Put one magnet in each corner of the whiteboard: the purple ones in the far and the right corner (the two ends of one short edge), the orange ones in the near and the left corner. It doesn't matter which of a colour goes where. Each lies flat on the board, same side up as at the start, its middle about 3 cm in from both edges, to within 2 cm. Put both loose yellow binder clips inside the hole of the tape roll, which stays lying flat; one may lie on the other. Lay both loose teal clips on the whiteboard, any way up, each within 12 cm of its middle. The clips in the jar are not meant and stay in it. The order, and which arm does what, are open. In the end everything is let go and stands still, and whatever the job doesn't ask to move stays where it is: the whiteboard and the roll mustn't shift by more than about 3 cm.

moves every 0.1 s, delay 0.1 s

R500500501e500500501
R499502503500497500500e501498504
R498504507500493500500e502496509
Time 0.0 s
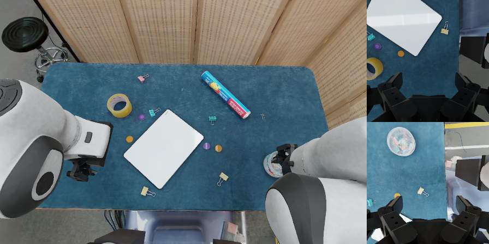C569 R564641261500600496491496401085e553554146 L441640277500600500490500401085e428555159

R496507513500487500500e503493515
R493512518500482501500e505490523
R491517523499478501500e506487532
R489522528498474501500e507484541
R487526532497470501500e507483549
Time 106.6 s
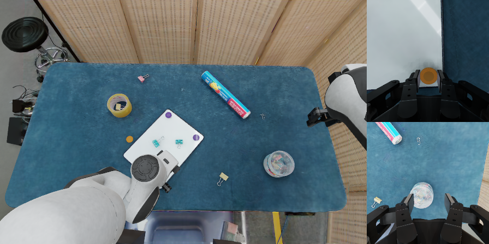C569 R608647304500600500600500502050e564549197 L477712267500600500572500430031e449553219

L500498500499500500517
L506485499499500501505
L511472499
L522469499
L531469499500499500500
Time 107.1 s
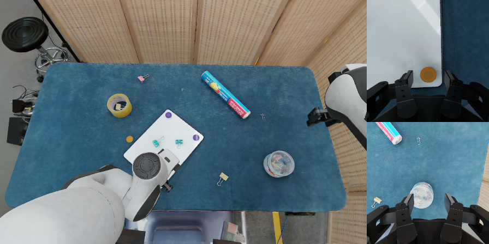C569 R608647304500600500600500502050e564549197 L478709268500600499572500430051e448552217

L536476498
L537484497500498501500
L538490497
L538494497500497502500
L539497498500498502500
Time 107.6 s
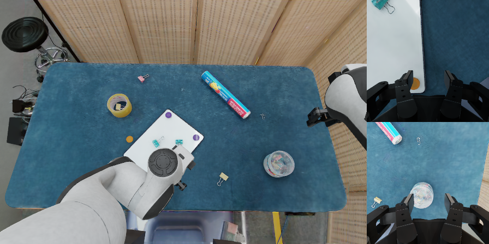C569 R608647304500600500600500502050e564549197 L491701268502600500573499431051e446550211

L539500499500498503500
L538504500499498503500
L539508502499497503500
L539511503499497504500
L540513503499497504500
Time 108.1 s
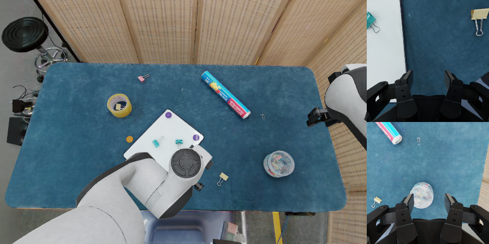C569 R608647304500600500600500502050e564549197 L505698268503600500574498433051e450551211

L541513502499498504500
L541513502500498503500
L540514503500498503500
L540515503500497503500
L539516503500497504500
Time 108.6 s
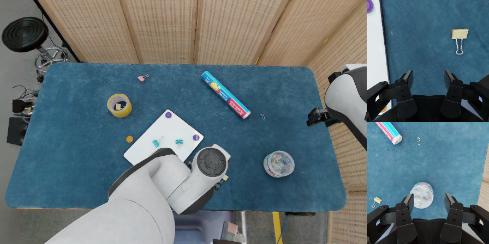C569 R608647304500600500600500502050e564549197 L520699268503600500576498435051e457554215

L540518503500497504500
L528516503500498504500
L526517503500498504500
L523516504500498504500
L522515504501498503500
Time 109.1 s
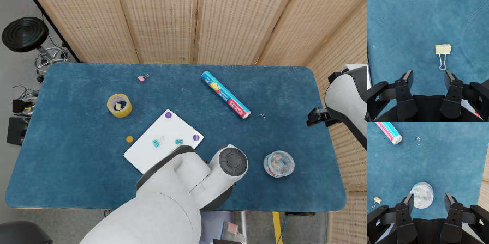C569 R608647304500600500600500502050e564549197 L532701268503600499577497437051e465558218

L517513503501499503500
L515512502501499503500
L513512501501499503500
L512511501501499504500
L512511501501499504500
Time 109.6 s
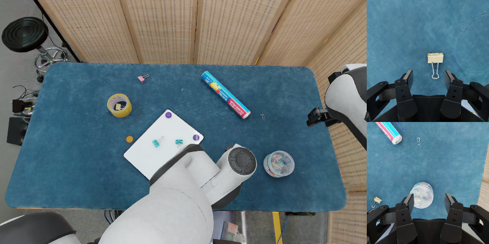C569 R608647304500600500600500502050e564549197 L538703269503600499578497437051e469561220

L512511502501499504500
L511511502501499503500
L511511503501499503500
L507510502501499503500
L505509502501499503500
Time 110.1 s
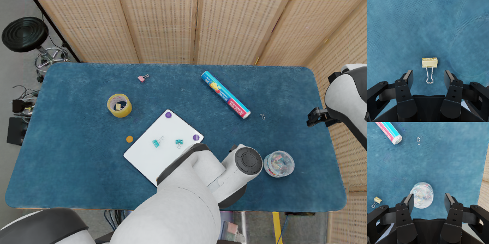C569 R608647304500600500600500502050e564549197 L542704269503600499578497438051e471562221

L503509501501499503500
L502508500501499504500
L501508500501499504500
L501508500501499503500
L501507501
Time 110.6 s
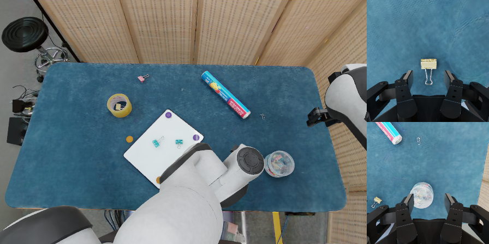C569 R608647304500600500600500502050e564549197 L542705269502600499578498438051e472563221

L501506502
L500503502
L499500502
L499498502
L499497501
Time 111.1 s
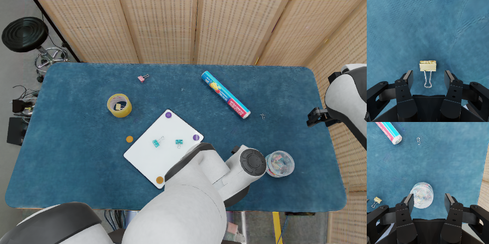C569 R608647304500600500600500502050e564549197 L543707269500600499579500438051e474564222

L499498500
L499498499
L499498499
L499498499
L499498499
L498498499
L498498499
L498498499
L499498499
L499498499
L499498499
L499498499
L499498499
L499504499
L499509500
L500513500
L500516500
L501518501
L502521502
